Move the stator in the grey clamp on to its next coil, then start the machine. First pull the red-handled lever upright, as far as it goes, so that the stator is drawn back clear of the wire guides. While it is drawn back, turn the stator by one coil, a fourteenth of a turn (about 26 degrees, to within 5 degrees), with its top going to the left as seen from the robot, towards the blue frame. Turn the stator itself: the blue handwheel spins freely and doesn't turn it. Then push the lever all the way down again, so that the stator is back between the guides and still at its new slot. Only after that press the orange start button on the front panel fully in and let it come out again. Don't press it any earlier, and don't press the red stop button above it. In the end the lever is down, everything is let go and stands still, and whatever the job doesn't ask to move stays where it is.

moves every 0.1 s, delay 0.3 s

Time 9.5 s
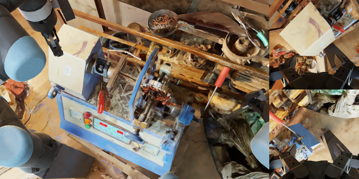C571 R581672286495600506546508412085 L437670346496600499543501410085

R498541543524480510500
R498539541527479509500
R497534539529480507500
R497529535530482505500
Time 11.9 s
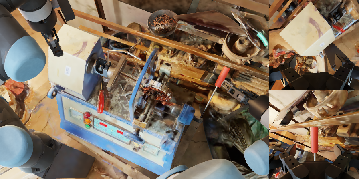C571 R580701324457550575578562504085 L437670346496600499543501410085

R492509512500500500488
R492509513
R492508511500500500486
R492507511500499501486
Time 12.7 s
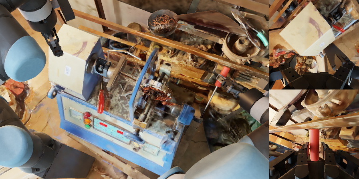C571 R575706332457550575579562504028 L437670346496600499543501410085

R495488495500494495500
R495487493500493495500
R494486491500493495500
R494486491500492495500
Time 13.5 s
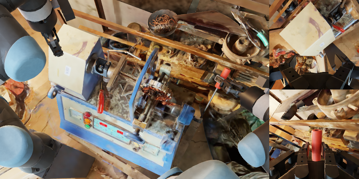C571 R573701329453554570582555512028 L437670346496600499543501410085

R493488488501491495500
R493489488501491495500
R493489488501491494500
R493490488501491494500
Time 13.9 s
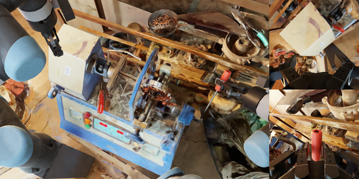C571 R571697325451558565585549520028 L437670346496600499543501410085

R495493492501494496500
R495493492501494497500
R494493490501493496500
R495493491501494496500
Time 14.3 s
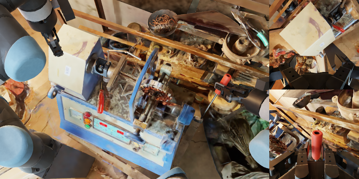C571 R569693320448562560585542530028 L437670346496600499543501410085

R495494491501493496500
R495494490501492496500
R495494491501493496500
R496495490502493496500
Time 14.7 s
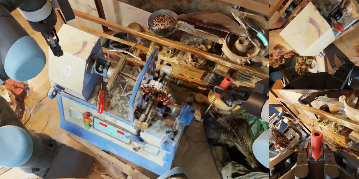C571 R568691317447563556585538537028 L437670346496600499543501410085

R495494489502492495500
R496495490502492496500
R496495490502492495500
R496495489503491495500
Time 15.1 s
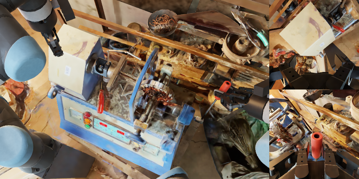C571 R567690314446565553583534543028 L437670346496600499543501410085

R496496490502492495500
R497496490503491496500
R496496488503490495500
R497496490503491495500
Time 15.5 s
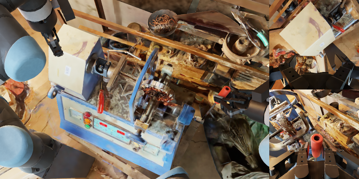C571 R565688309444567549579527555028 L437670346496600499543501410085

R497496490503491495500
R497496489505489494500
R497497490504490495500
R497498490504491495500
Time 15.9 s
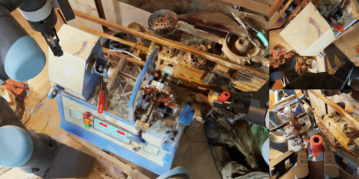C571 R564687306443569545574520564028 L437670346496600499543501410085

R498498490504490495500
R497497489505489495500
R498498490505490495500
R498498491505491495500
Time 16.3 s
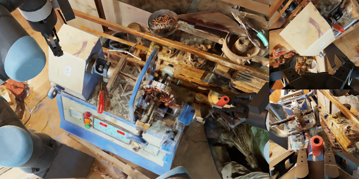C571 R563687303442570542568514572028 L437670346496600499543501410085

R498498491505490495500
R498499493503492496500
R499498493503493497500
R499498493503493497500
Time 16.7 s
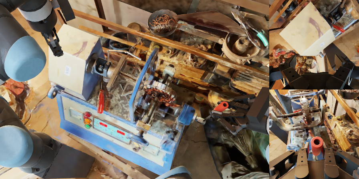C571 R562686299441571538559505581028 L437670346496600499543501410085

R499497493503493497500
R499493495502495498500
R500489497502497498500
R500485498
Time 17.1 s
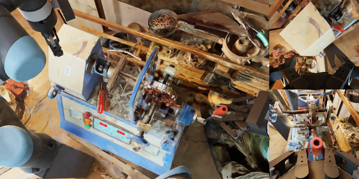C571 R561686296440572535549498587028 L437670346496600499543501410085

R501484498
R501488499
R501494500
hold
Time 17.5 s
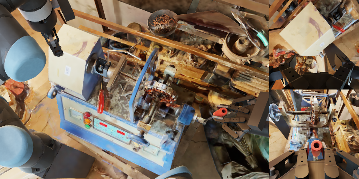C571 R561684295440572534546496589028 L437670346496600499543501410085

hold
R500498498501497499500
R500497496502495498500
R499497495502495498500
R499498496502496498500
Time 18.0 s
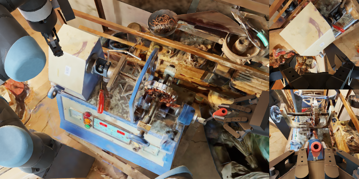C571 R561681294440572534546496589028 L437670346496600499543501410085

R500499497501497499500
R500499498501498499500
R500498498
R500498499501499499500
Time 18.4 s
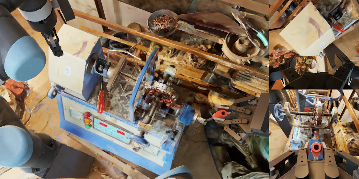C571 R561680293440573533541493591028 L437670346496600499543501410085

R500498499
R500497499
R501493500500500500527
R502489502500500500527
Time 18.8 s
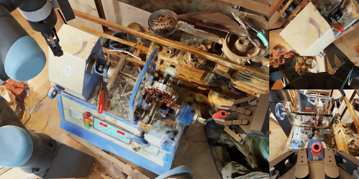C571 R561680292440573533539491592028 L437670346496600499543501410085

R501486501500500500527
R500485500500500500514
R500484498
R501484499
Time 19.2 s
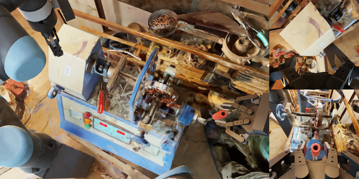C571 R561678293440573533539491592041 L437670346496600499543501410085

R501489499
R500495500
hold
hold
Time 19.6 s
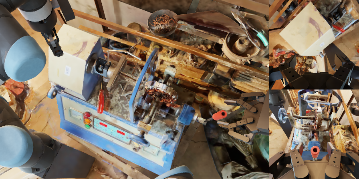C571 R561672292440573533539491592055 L437670346496600499543501410085

hold
R498501501499500499500
R494504506497500499500
R488509513495500498500
R480514520494500497500
R472518525493500495500
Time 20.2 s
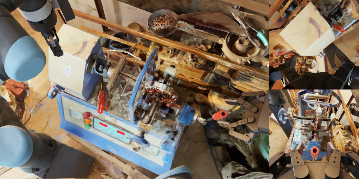C571 R561672293440573532539492592055 L437670346496600499543501410085

R465519527493500495500
R459518528493501495500
R455517526495501496500
R453515524496502496500
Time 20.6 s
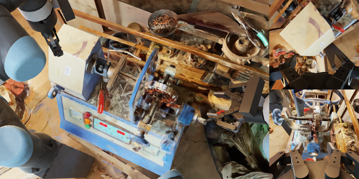C571 R555676299443578528539496592055 L437670346496600499543501410085

R457512519497501497500
R464509513498501498500
R476506507
R488504502
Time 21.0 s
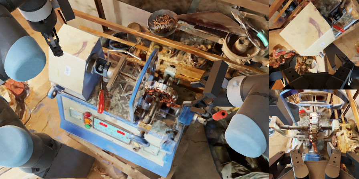C571 R538682310449583523541499591055 L437670346496600499543501410085

R496503500
R499502500
R499502500
hold
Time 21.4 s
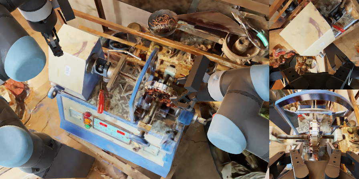C571 R531683313451584523541500591055 L437670346496600499543501410085

R499502499
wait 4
R498503501500501500487
R496506502500501500487
R495508502500500500488
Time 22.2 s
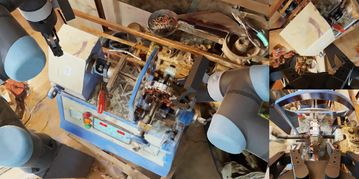C571 R531684313450584522541500591055 L437670346496600499543501410085

R496506502
R497506501
R497505501
R496506501
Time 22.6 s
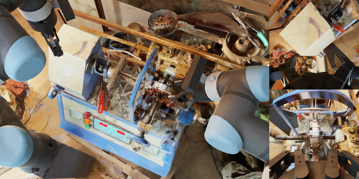C571 R529686313450584523542500591042 L437670346496600499543501410085

R496505502
R497505501
R498504501
R498504501
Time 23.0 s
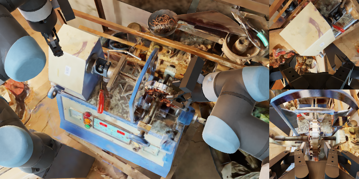C571 R528687314450584523541500591042 L437670346496600499543501410085

R498503501
R498503500
R498503500
R498503500
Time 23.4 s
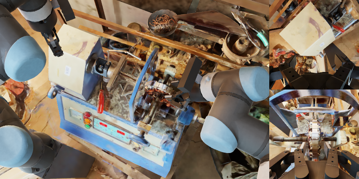C571 R527689314450584523541500591042 L437670346496600499543501410085

R498503501
R498502501
R498503501
R499502500
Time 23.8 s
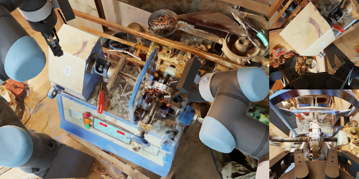C571 R527690314450584523541500591042 L437670346496600499543501410085

R499502500
R499502500500500500493
R499502500500500500493
R498503500499500500493
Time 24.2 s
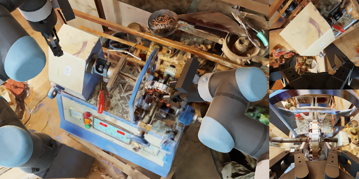C571 R526691315450584523541500591042 L437670346496600499543501410085

R498502501
R499502501498504501500
R500500501497507502500
R501500500495509502500
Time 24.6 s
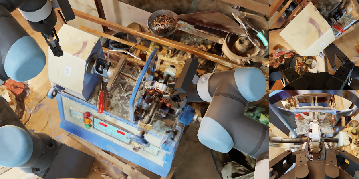C571 R526691315450584522541500591035 L437670346496600499543501410085

R501499500495508502500
R501499500496506501500
R501499500497504501500
R501500500498503500493
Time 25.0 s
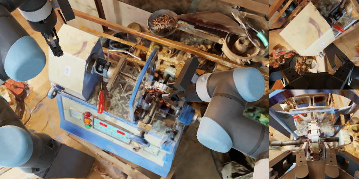C571 R526692315450584522548505587035 L437670346496600499543501410085

R501500499499502500493
R501500499500501500493
R501499499
R500500500
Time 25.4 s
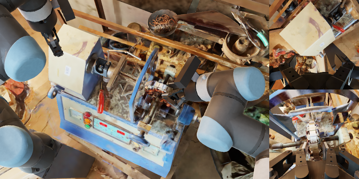C571 R525692315450584522552509585035 L437670346496600499543501410085

R500500500500500500490
hold
R503500497
R504501499
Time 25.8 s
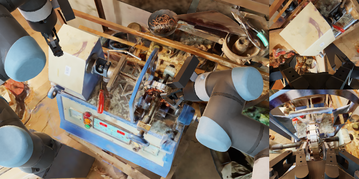C571 R524691316450583523552508585034 L437670346496600499543501410085

R506500496
R507500496498502499490
R509500497497502499490
R510499494497503498490
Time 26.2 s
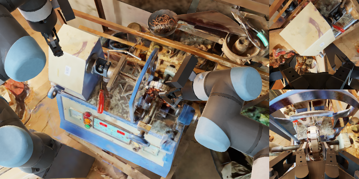C571 R523691316449583523551507586034 L437670346496600499543501410085

R511499494497503498490
R513500495496503498490
R514495492496504497490
R516496493496504497490
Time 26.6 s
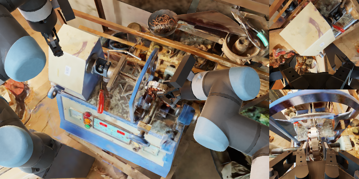C571 R521691317447582524549506587034 L437670346496600499543501410085

R517494491495504496490
R519493490495505496522
R500500500500500500521
R500500500500500500522
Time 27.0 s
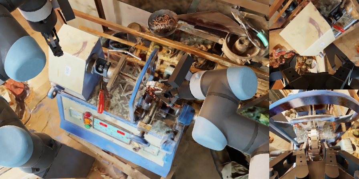C571 R520692318446581524548506587034 L437670346496600499543501410085

R503501501500500500513
R503500501
R502499501
R504496500
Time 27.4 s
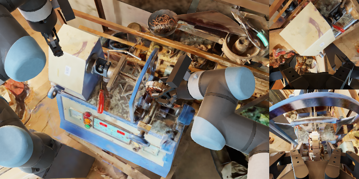C571 R518692318445580524547506588054 L437670346496600499543501410085

R506493499
R509488498
R510486498
R508489499
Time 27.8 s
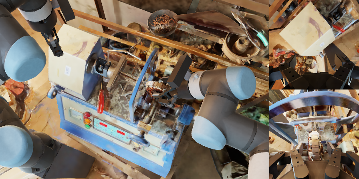C571 R519692318445580524547507588055 L437670346496600499543501410085

R507491499
R508490498
R507491498
R505494500
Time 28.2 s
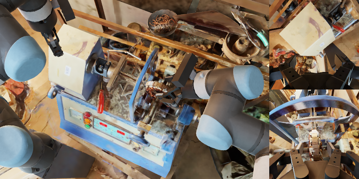C571 R521688317445580523547507588055 L437670346496600499543501410085

R502498501
R502498501
R502499500
R502499500
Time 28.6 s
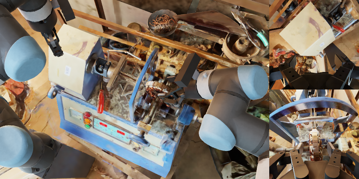C571 R523686316445580524547507588055 L437670346496600499543501410085

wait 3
R500500499498500497500
R499500498494497490500
R498498496490495481500
R499493497489494473500
R501487499491495471500
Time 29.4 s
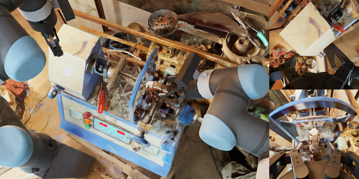C571 R523686316447582523547507588055 L437670346496600499543501410085

R501484503494496473500
R501487503496497482500
R499494502498498491500
hold
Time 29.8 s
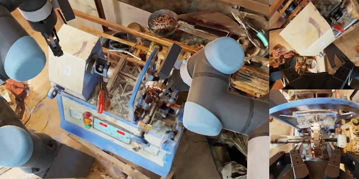C571 R523683315475596509543503590055 L437670346496600499543501410085

R498502500
R499502500
R499502500
hold
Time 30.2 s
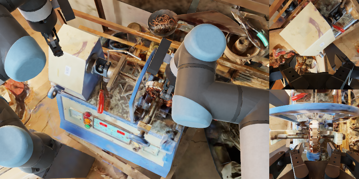C571 R524680316486599506541500591055 L437670346496600499543501410085

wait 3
R499504500500500500487
R498507500500500500487
R498509500500500500488
R499508500
R500507501
R499507501
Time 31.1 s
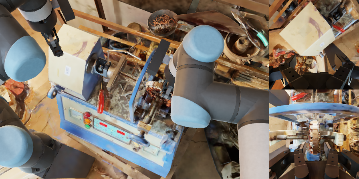C571 R523682316486599506541500591042 L437670346496600499543501410085

R499506500
R499506500
R499505500
R499505500
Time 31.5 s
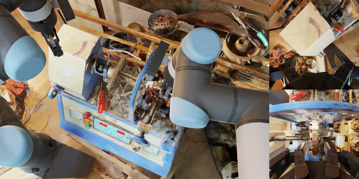C571 R523685316486599506541500591042 L437670346496600499543501410085

R499504500
R500504500
R500504500
R500504500
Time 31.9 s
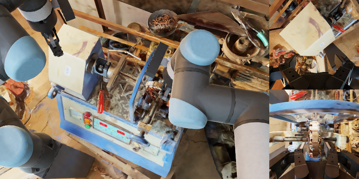C571 R522686316486599506541500591042 L437670346496600499543501410085

R500503500
R500503500
R500503500
R499503500
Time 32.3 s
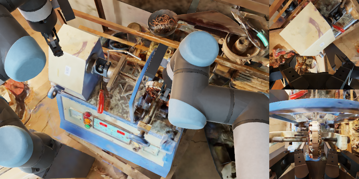C571 R522688317486599506541500591042 L437670346496600499543501410085

R499503500
R500503499
R500503500500501500493
R500503500500501500493
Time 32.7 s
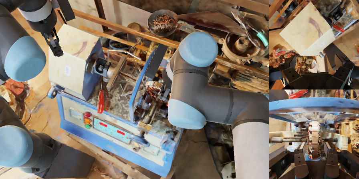C571 R522688317486599506541500591042 L437670346496600499543501410085

R500502500500500500493
R500503500
R500502500499504501500
R500501500499508501500
